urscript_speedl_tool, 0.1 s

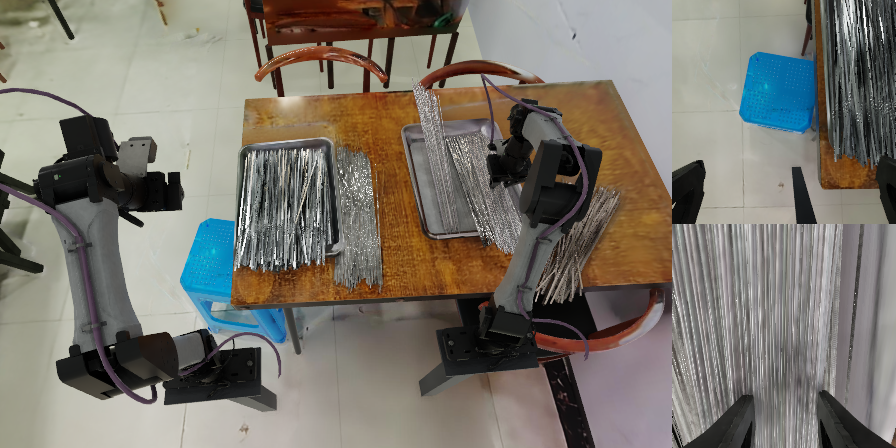R 416 894 601, 2 100 -1, 100 -2 3, 31. L -356 636 410, -2 88 48, 100 0 5, 90. Camera 956, -2 88 48, 100 2 0

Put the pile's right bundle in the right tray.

speedl(in_tool([-0.005, -0.001, 0.031, 0.02, -0.04, 0.05]), a=5) # right
rq_move(255) # right
speedl(in_tool([0.000, 0.000, 0.000, 0.00, 0.00, 0.00]), a=5) # left
rq_move(0) # left
